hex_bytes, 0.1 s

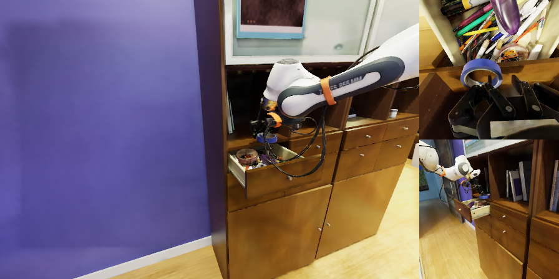R 228 251 720, -10 89 46, -98 0 -21, 50. Camera 281, -2 34 94, 100 6 0

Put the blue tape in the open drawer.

8058028208008008006D5
